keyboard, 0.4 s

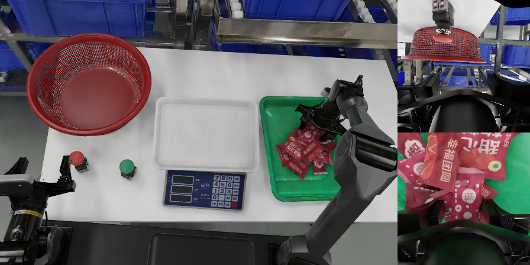R 445 822 386, 6 100 -4, -81 7 58, 56. L -301 708 221, -5 30 95, -100 5 -7, 86. Camera 857, 9 91 41, 100 -10 0

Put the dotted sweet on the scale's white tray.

R> f1 x2
